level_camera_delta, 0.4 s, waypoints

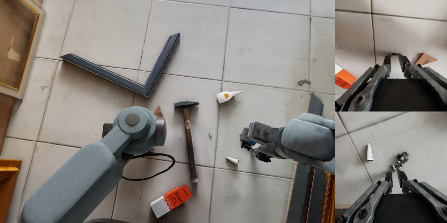R 266 724 33, 0 100 0, 34 0 94, 15. L -73 725 54, 0 100 0, 5 0 100, 21. Camera 737, -2 98 21, 100 2 0

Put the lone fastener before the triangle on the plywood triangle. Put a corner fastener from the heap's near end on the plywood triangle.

R500502500501502501499 L499502498500500500499
